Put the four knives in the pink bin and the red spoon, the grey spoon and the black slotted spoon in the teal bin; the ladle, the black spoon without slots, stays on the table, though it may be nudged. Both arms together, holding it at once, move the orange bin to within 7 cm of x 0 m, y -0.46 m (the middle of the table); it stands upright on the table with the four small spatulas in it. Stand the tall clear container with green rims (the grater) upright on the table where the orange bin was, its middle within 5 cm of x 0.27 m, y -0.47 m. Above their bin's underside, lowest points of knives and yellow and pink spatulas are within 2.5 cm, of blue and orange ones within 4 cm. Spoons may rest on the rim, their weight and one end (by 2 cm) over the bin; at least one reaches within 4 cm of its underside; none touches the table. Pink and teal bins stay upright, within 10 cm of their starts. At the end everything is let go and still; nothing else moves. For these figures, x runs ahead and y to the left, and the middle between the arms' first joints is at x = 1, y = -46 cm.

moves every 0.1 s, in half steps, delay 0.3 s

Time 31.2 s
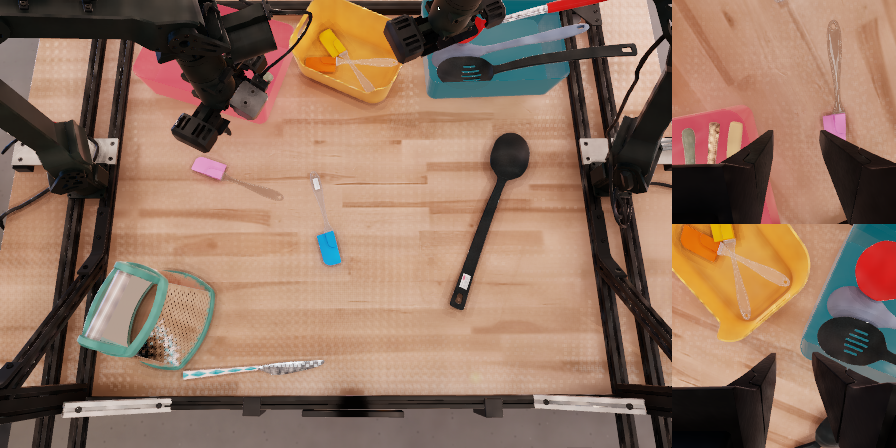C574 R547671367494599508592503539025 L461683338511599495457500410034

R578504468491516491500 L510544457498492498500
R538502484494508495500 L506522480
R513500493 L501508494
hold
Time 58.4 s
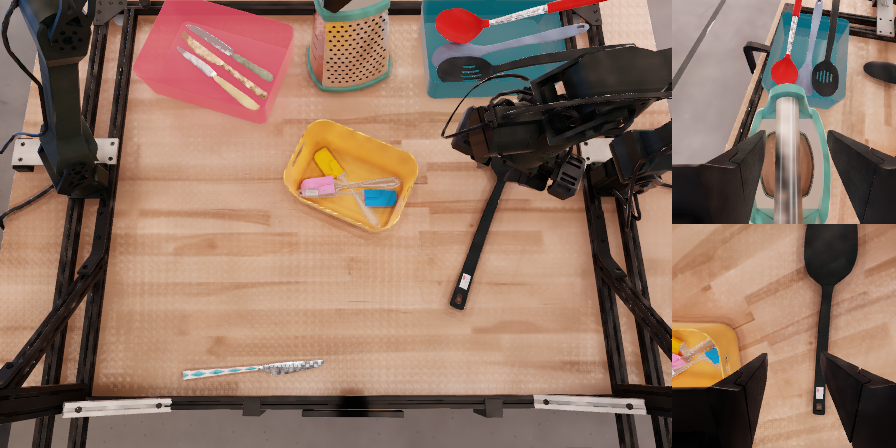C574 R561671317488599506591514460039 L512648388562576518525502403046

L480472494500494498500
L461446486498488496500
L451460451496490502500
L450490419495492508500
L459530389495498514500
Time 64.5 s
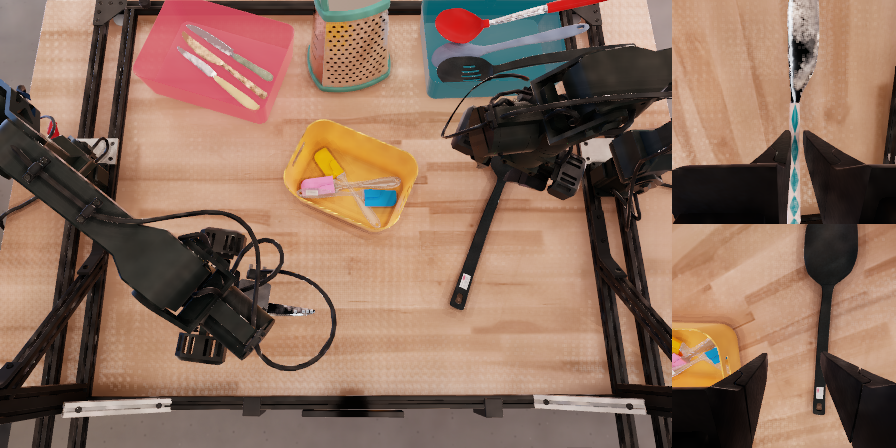C574 R561671317488599506591514460039 L459682276500600500485500401008

L482502641502520500493
L480502643502520500493
L482500641502518498493
L480502643504520500493
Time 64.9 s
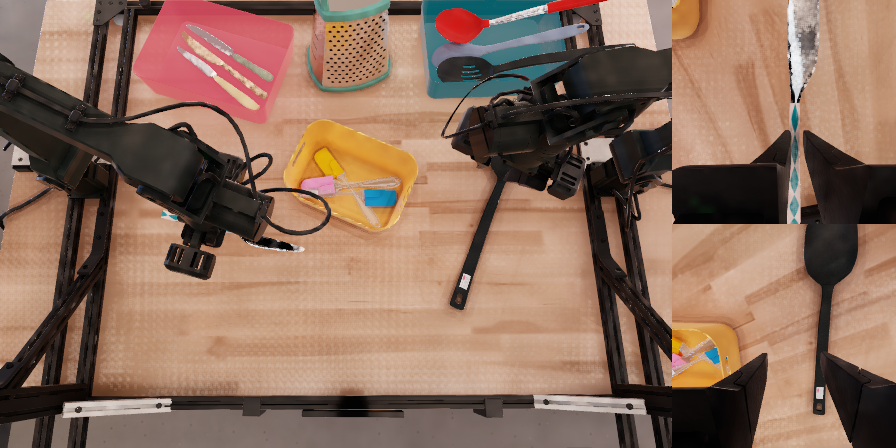C574 R561671317488599506591514460039 L455681304499600500471500404008

L480502641504520500493
L480500643502520500493
L480498641502520500493
L482498641502518500493
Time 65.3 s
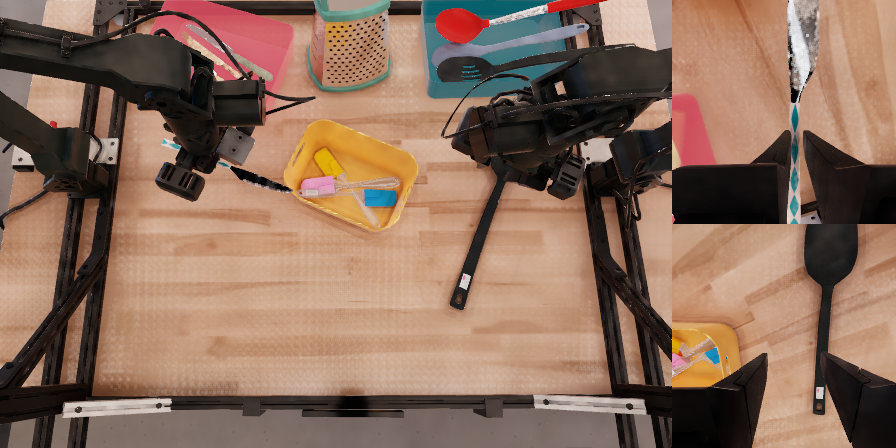C574 R561671317488599506591514460039 L451681336500600500457500410008

L482498639502518500493
L480502641502518502493
L480508641502520502493
L483532625502520500493
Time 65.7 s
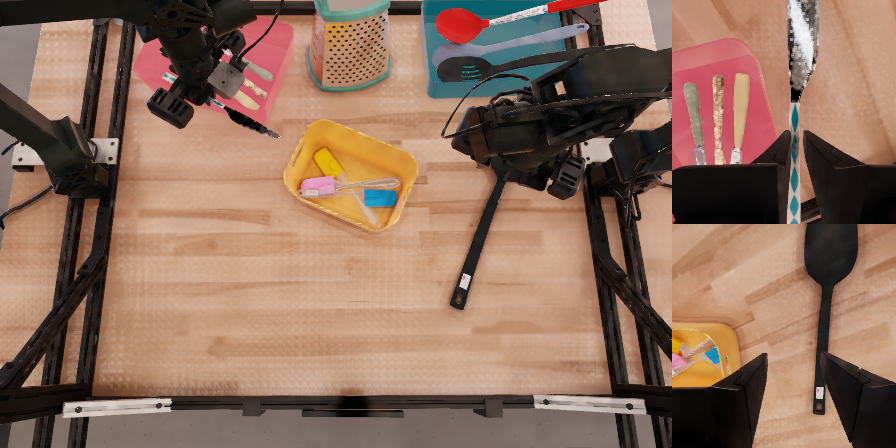C574 R561671317488599506591514460039 L448681360500600500447500415008

L487550609502518500493
L494574562502512500493
L500586524
L502574502
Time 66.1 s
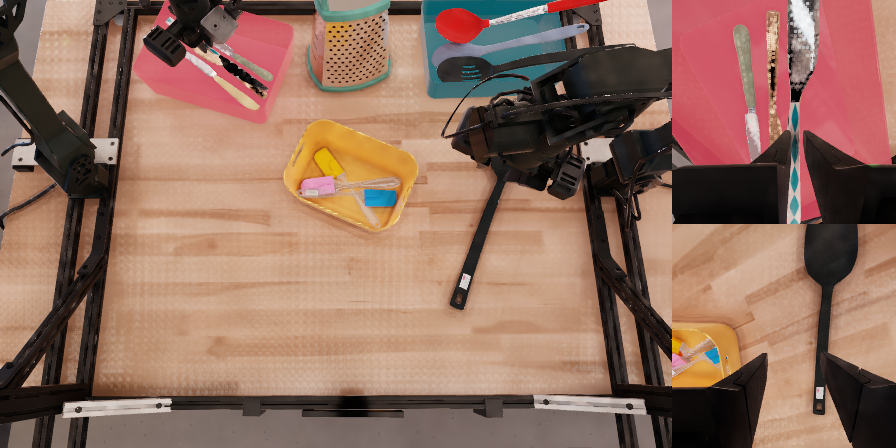C574 R561671317488599506591514460039 L445687385500600500436500423008

L500554500
L500526500500500500519
L500510500500500500519
L502500502500500500515
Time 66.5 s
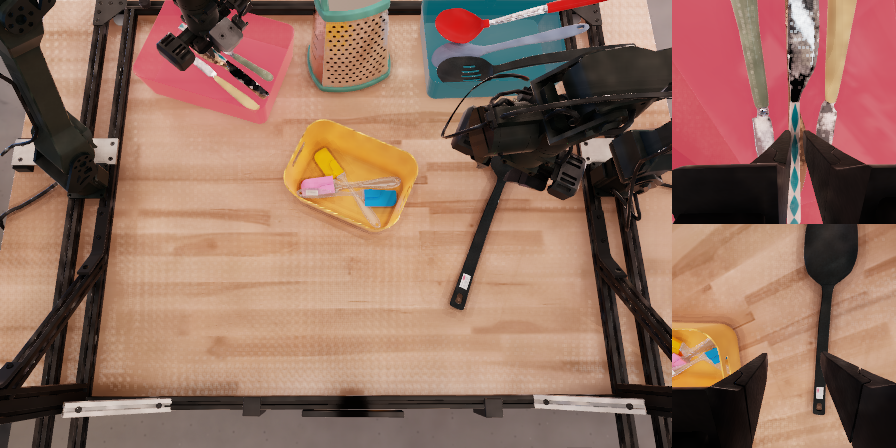C574 R561671317488599506591514460039 L445701388500600501434501425008

hold
hold
hold
hold
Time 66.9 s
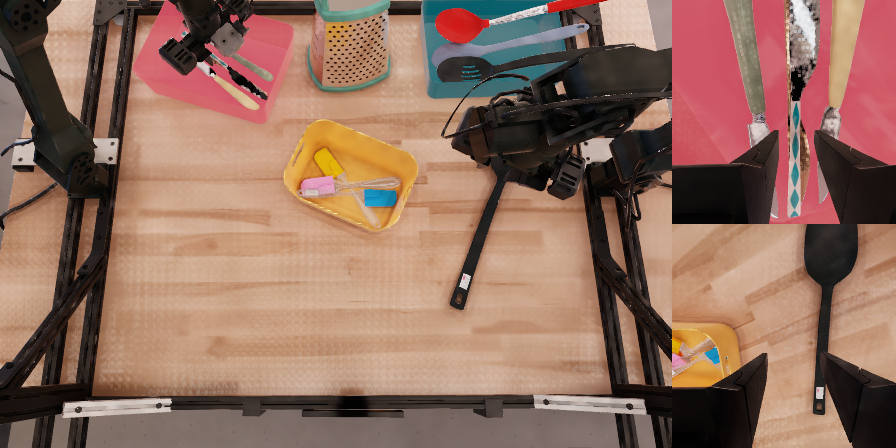C574 R561671317488599506591514460039 L445703388500600500434500425025

L495468491
L489436487
L482402478
L479386472
L462390454500498500509
L448404437500498500509
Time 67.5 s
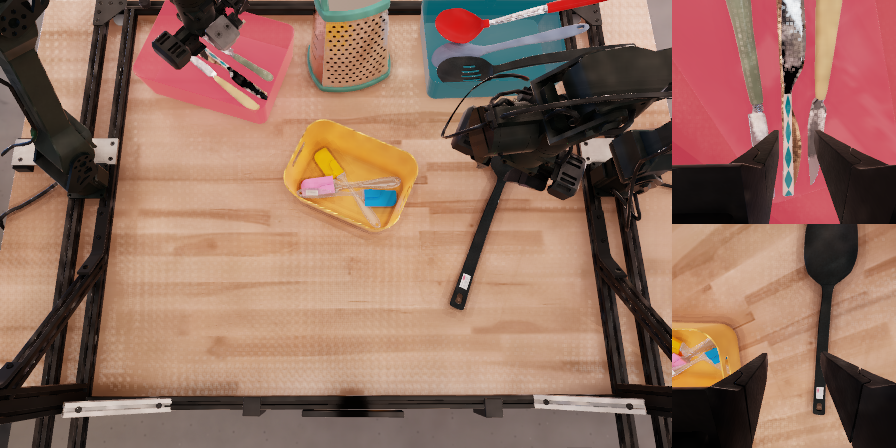C574 R561671317488599506591514460039 L443692386499600500434500425025

L450438439498500500511
L457464447498500500507
L477486472
L493496489
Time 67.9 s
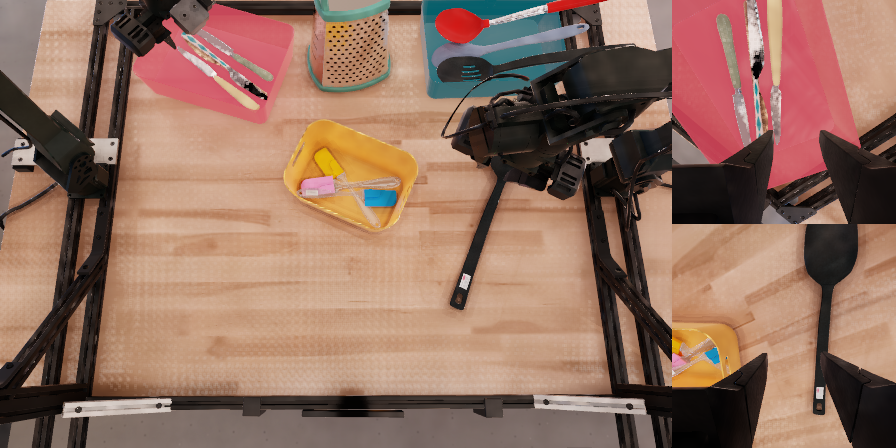C574 R561671317488599506591514460039 L435672376500600500435500424036

hold
hold
hold
hold
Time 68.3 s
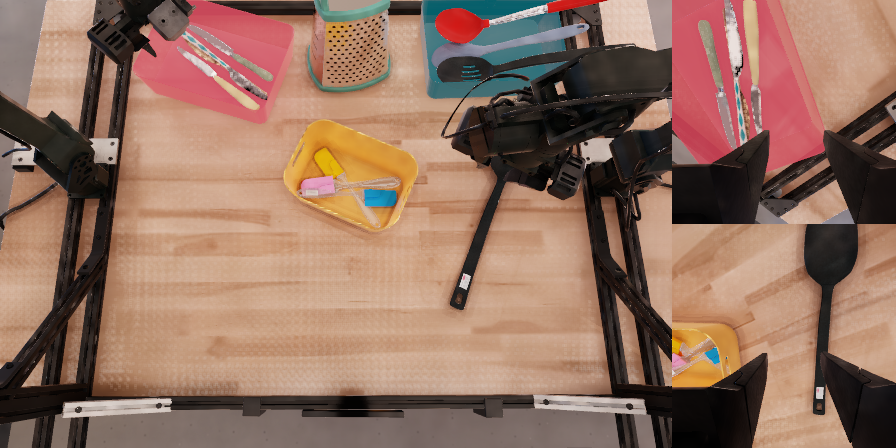C574 R561671317488599506591514460039 L432670372500600500435500424040

hold
hold
hold
hold
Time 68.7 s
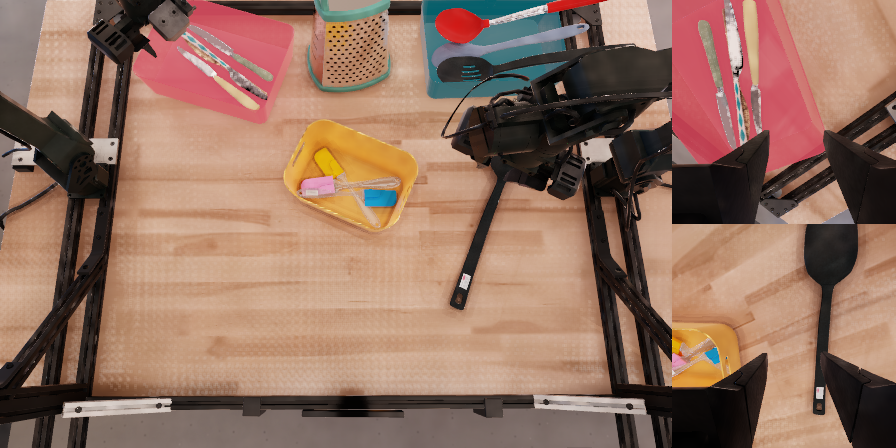C574 R561671317488599506591514460039 L432670372500600500435500424040

hold
hold
hold
hold
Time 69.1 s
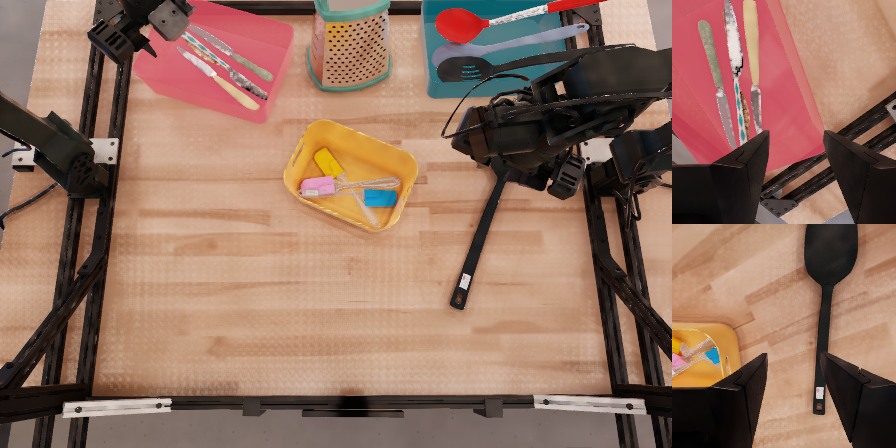C574 R561671317488599506591514460039 L432670372500600500435500424040

hold
hold
hold
hold
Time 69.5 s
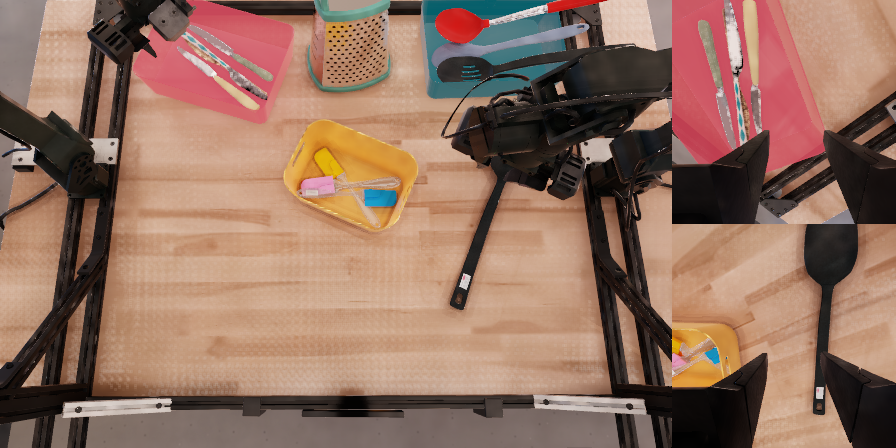C574 R561671317488599506591514460039 L432670372500600500435500424040

done
